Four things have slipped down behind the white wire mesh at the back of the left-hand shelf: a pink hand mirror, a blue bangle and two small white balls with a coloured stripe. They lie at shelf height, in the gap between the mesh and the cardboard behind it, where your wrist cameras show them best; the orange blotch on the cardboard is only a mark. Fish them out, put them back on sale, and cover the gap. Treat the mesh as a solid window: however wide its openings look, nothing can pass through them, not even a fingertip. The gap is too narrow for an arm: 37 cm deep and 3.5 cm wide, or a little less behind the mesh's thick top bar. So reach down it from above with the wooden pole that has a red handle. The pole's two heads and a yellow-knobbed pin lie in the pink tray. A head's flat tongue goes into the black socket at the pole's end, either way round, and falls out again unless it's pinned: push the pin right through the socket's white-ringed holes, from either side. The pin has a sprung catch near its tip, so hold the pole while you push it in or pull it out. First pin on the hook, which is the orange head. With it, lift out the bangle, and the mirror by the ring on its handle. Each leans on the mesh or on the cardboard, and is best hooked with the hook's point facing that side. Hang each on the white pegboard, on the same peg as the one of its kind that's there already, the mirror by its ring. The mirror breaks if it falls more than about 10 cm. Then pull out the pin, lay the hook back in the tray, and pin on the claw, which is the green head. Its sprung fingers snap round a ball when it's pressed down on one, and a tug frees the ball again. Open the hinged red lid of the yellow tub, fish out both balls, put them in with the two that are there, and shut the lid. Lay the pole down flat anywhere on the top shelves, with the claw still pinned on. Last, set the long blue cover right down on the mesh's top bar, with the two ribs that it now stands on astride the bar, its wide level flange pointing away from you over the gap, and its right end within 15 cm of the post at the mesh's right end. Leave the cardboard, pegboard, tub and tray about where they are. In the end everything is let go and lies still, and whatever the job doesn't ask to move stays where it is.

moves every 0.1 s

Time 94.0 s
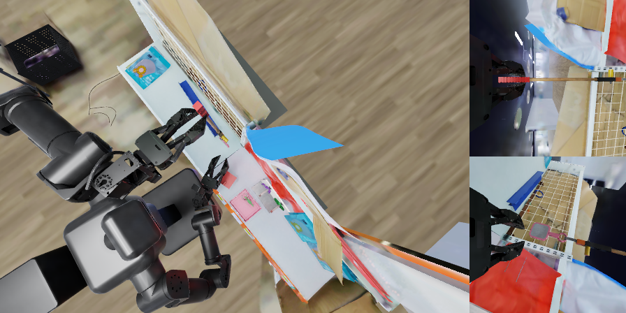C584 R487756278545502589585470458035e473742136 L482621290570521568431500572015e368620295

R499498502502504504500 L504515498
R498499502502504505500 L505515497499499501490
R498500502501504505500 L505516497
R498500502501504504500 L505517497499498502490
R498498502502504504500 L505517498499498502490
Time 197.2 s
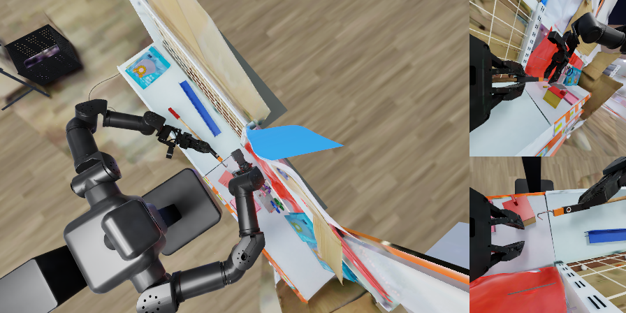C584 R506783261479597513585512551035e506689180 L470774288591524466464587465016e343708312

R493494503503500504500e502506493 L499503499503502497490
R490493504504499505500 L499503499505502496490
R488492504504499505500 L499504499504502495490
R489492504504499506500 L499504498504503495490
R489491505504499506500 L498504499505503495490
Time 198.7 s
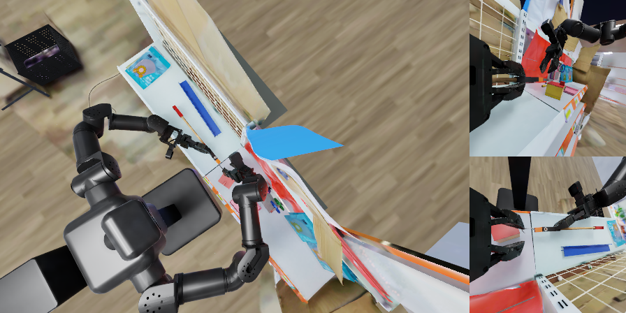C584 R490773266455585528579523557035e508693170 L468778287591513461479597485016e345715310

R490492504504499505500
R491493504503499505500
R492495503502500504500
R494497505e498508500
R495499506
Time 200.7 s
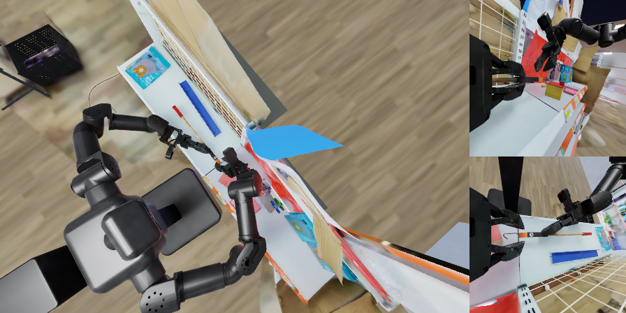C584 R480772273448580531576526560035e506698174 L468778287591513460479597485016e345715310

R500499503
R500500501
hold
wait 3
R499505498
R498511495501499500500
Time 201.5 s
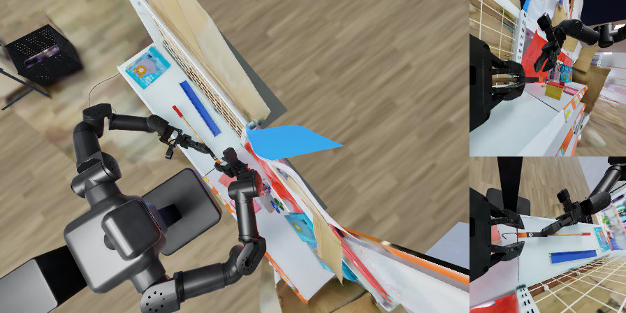C584 R479773273447579532575526560035e506699174 L468778287591513460479597485016e345715310

R498513495
R497513496
R496511500
R495510502
R496507502
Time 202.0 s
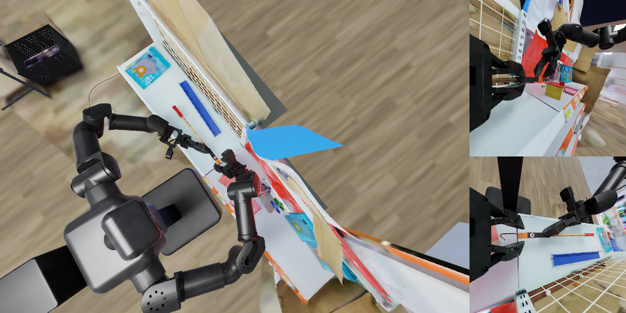C584 R478778273447578532575526561035e505702174 L468778287591513460479597485016e345715310

R497504501
R499503501500500499465
R500502501500499499465
R500501500499499500474
R500501499499500500484
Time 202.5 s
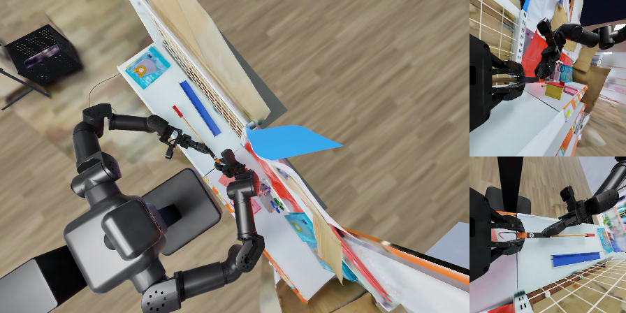C584 R477778273447579532575526561016e505702174 L468778287591513461479597486016e345715310

R500501500500500499484
R500501500500500499484
R505501494
R509501489
R514501484
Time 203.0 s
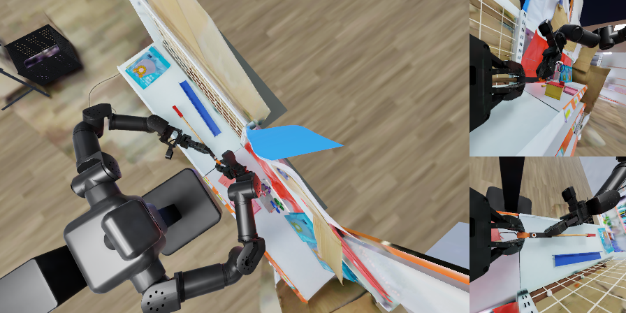C584 R479778271447579532575526561016e506702171 L468778287591513460479597485016e345715310

R516501481
R519500475
R521499470501500498490e505501467
R516499478e503502475
R512497477502501499490
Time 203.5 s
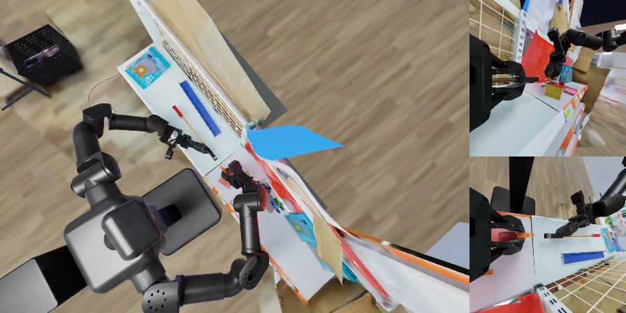C584 R487778260449580532575524561016e508701161 L468778287591513460479597485016e345715310

R513495472502500497490
R518495468502501496490
R517496468503500496490
R518498466503500496490
R517500466502501496490
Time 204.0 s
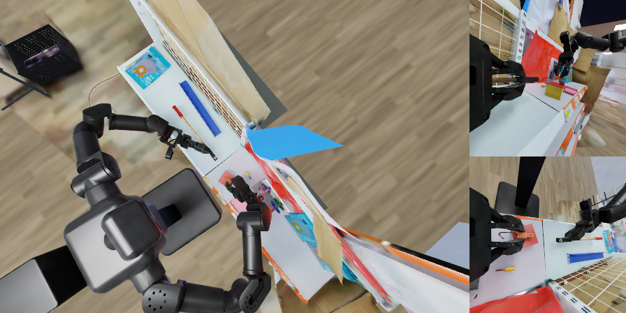C584 R493775246453580536576516563017e508698143 L468778287591513460479597485016e345715310

R516503466502501496490e492501464
R516506466502500496490e490502465
R513508468502500498490
R514511469502501498490
R515514468502501497490
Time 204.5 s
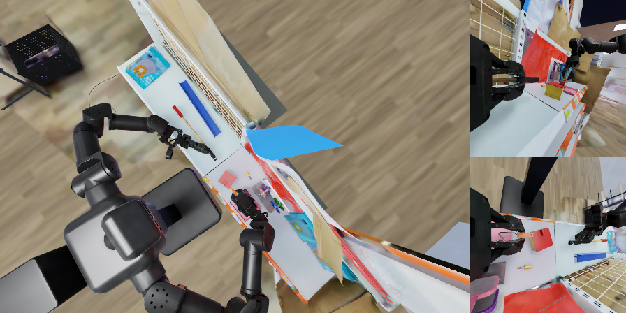C584 R501778229458581541577507564017e503697126 L468778287591513460479597485016e345715310

R514516468501501497490
R513517468501500497490
R514517469502500497490
R513517471501501497490
R510519479
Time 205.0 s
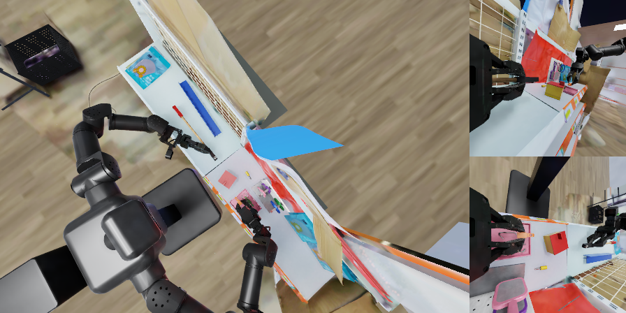C584 R507784216463582544577501564017e498696116 L468778287591513460479597485016e345715310

R505519487
R503516491500500499490
R501513496e497508499
R500512498
R498510500
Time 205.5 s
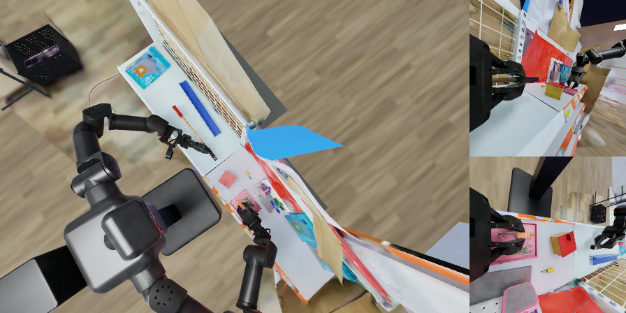C584 R509791212464582544577500564017e497698115 L468778287591513460479597485016e345715310

R499508500
R500506501
R500506500
R500507500
R500507500
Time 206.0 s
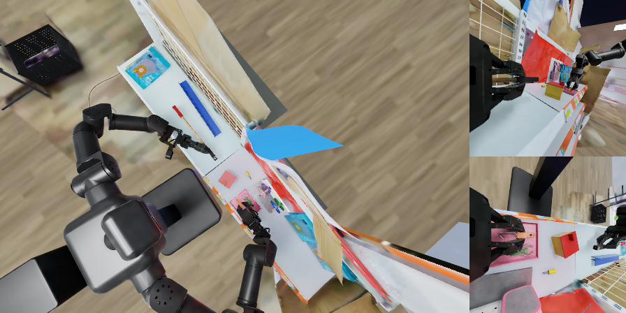C584 R509795212464582544577500564017e497700116 L468778287591513460479597485016e345715310

R499505500
R499503500
R500503500
R500503500500500500514
R500502500500500500510
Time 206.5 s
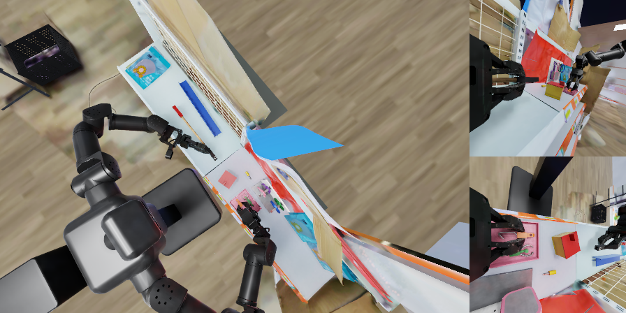C584 R508796212464582544577500564020e497700116 L468778287591513460479597485016e345715310

R500501500500500500508
hold
hold
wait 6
R500486500
R500472500
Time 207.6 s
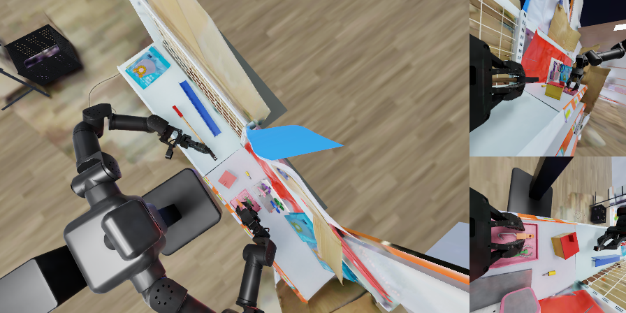C584 R508795212463582543577501564025e497700116 L468778287591513460479597485016e345715310

R506477501496497495508
R510490501491493489508
R507494504490491487506
R505493505490491488500
R506494504490491488500
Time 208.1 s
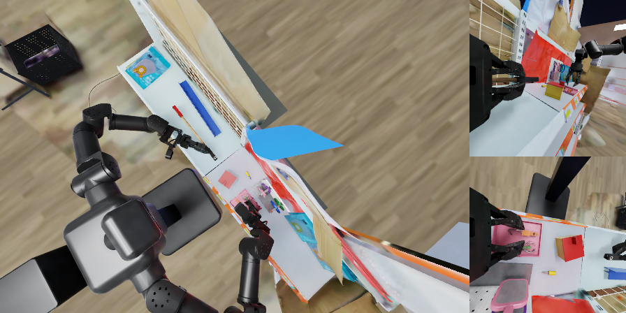C584 R512789211474593526570499572032e500697119 L468778287591513460479597485016e345715310

R506495505490490488500
R505495504490490488500
R506495505490491488500e507504521
R506496504490491488500e507505522
R504497505490491488500
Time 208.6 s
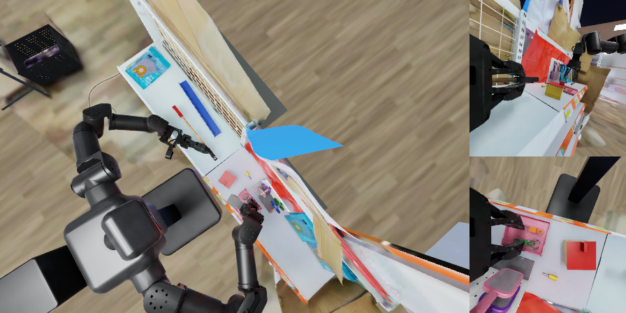C584 R517787212497600502556500583032e505697130 L468778287591513460479597485016e345715310

R501498503494484493500
R498498504499478499500
R503498498500468500500
R504499497500458499500
R506499496500455499500
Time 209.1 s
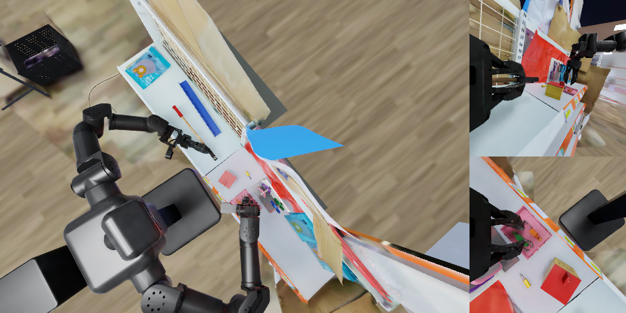C584 R515787213500600500498500600032e506694133 L468778287591513460479597485016e345715310

R506498498500455499500
R506498500500455499500e505499517
R505498501500454499500e505501523
R503499503500455500500
R503498503500455500500
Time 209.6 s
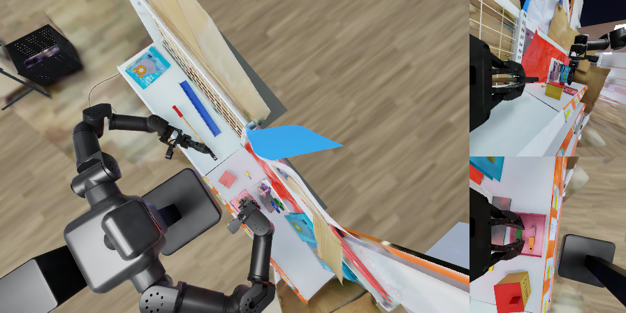C584 R516788212500600499422500563032e509692142 L468778287591513460479597485016e345715310

R503496505501454499500
R503496505501454499500
R500496506501453500500
R497497505500451500500
R498497502500444500500e505459499
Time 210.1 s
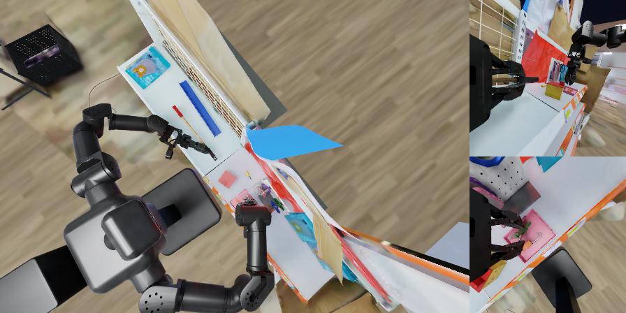C584 R517789214500600502400500498032e510690149 L468778287591513460479597485016e345715310

R499494500499436499500e504446495
R499492493497440499500e502449493
R496492488496447499500e500457492
R500496488495469500500e500475496
R508499495497493499500
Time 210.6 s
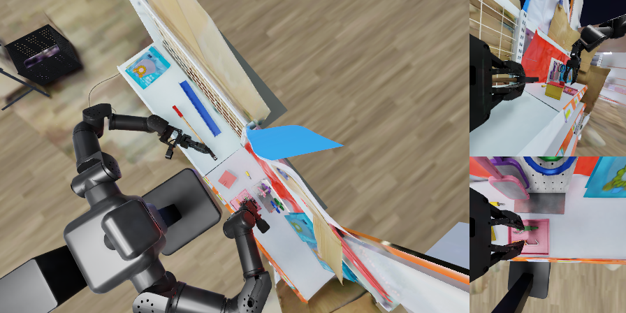C584 R517787213500600500423500436032e511676148 L468778287591513460479597485016e345715310

R508501506
R504502505
R503503503
R503503503
R503503503
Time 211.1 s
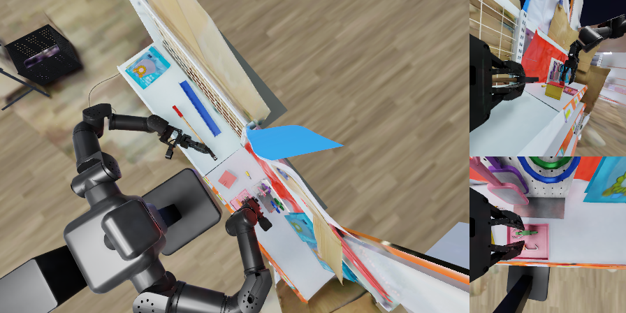C584 R520788215500600500423501436032e511676150 L468778287591513460479597485016e345715310

R503502504
R502501502
hold
hold
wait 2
R498506501501497500500 L498500498495495504490
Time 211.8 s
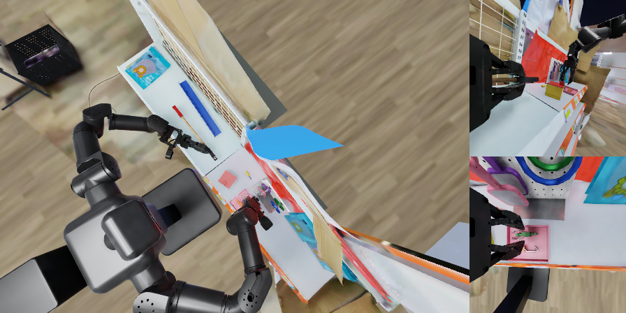C584 R520789216500600501424501435032e511676151 L468778287592514462479596484016e345715310

R497512502501493500500 L497500497490491508490
R498510500500495501500 L495502493493495506490
R499507499 L495502493494494505490
R500507500 L495501495491490508490
R499509500 L493501490488490509490
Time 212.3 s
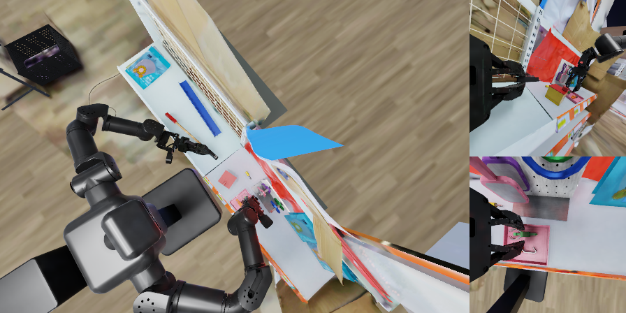C584 R520793216499600501427500431032e511678151 L467778286595520475471589465016e341710310

R500509500 L493501489488490509490
R500508501 L494502490489490509490
R499509501 L494500490489490509490
R499507501 L494500491489490509490
R500504500 L494500490489490509490
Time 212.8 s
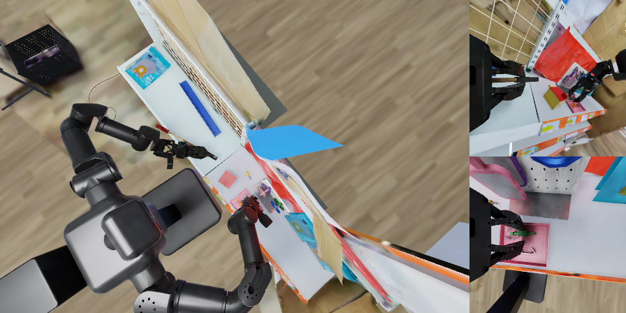C584 R519797216499600501427500431032e511680152 L465778284594531488467576444016e338705311

R500501500500500499468 L496499492493494506490
R500501501500500499467 L499498494
R499501500500500500476
R499500499500500500485
R500499499500500500485
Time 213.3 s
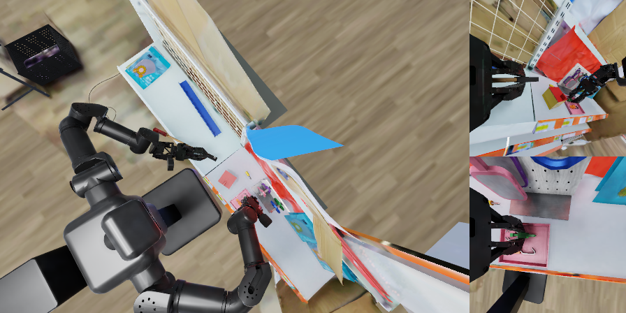C584 R519797217500600501427501431016e511680152 L464778282593536491467571438016e338703311

R500500499500500500485
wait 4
R500494499
R499488499
R499484500
R499483500
R500489501
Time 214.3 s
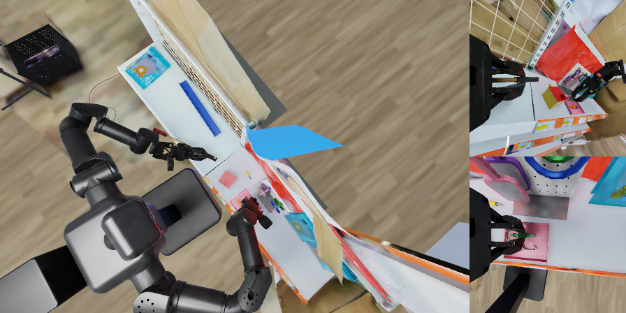C584 R519791216500600501428501431016e511677150 L464778282593536491467571438016e338703311

R498491499
R493490496
R492488495
R492488495
R496492498
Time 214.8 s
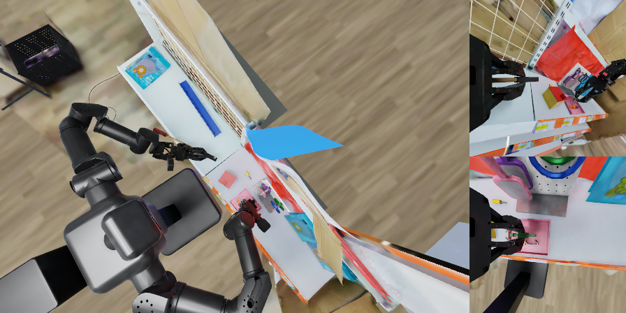C584 R516787213500600501428500431016e511675147 L464778282593536491467571438016e338703311

R499496501500510500490
R500498502500521500490
R498499504501533500490
R497500504501543500490
R496501504501546501490
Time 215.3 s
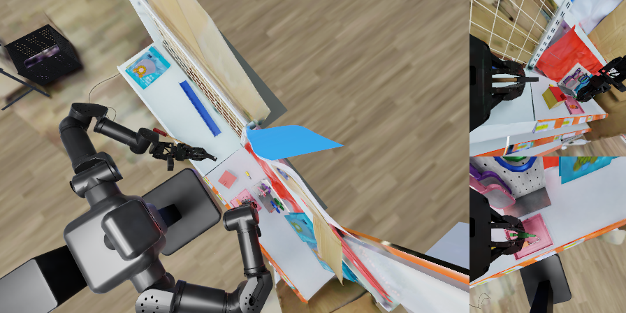C584 R517785213503600500402503479016e511684149 L464778282593536491467571438016e338703311

R494503505501547503490e497531506
R493503502501551503490e498510499
R500499501500558501490
R505497497498567500490
R509497491496573501490e495506466
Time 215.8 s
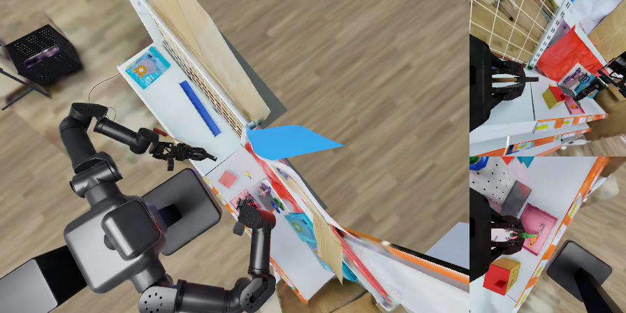C584 R514786218501600506411499546016e510692146 L464778282593536491467571438016e338703311

R509498485494574502490e492510460
R503502480494568504490e490514461
R496503484496559504490e489514467
R495502492499553502490
R494501496500550501490
